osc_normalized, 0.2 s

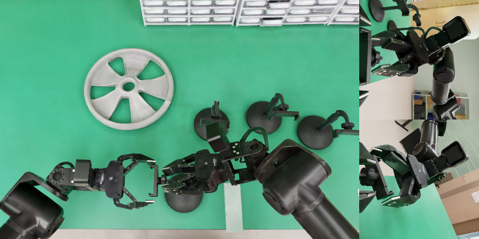R 429 54 206, -18 93 -31, 91 3 -42, 38. L 423 83 202, 3 -99 -10, -100 -3 -3, 86. Camera 296 13 947, 36 3 -93, 4 -100 -1

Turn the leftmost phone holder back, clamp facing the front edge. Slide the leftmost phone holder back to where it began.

[0.000, -0.003, 0.002, 0.000, 0.000, 0.000, 0.28, -0.001, 0.001, 0.001, 0.000, 0.000, 0.000, -0.60]
